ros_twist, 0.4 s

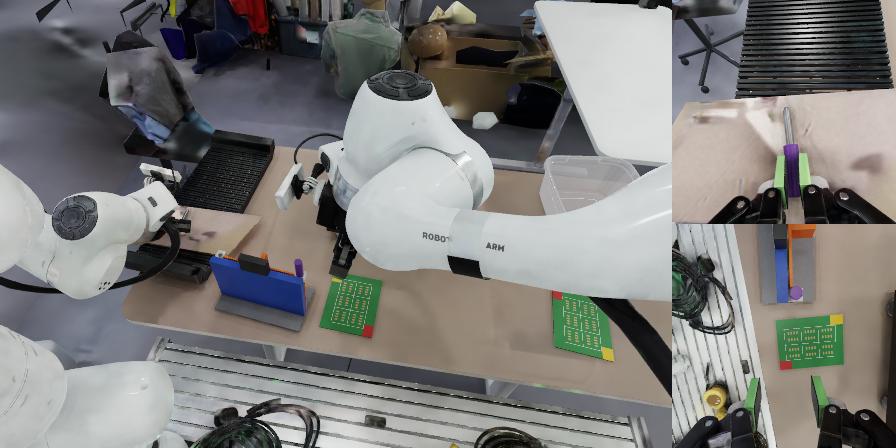R 297 97 222, 2 18 -98, 99 -11 0, 49. L 452 504 56, 63 3 -78, 5 -100 1, 14. Camera -113 37 798, 64 11 -76, 17 -99 0

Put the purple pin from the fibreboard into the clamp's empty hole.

right_twist: {linear: {x: 0.000, y: 0.000, z: 0.000}, angular: {x: 0.00, y: 0.00, z: 0.00}}
right_gripper: {position: 0.050}
left_twist: {linear: {x: 0.000, y: -0.001, z: 0.104}, angular: {x: 0.00, y: 0.00, z: 0.00}}
left_gripper: {position: 0.000}
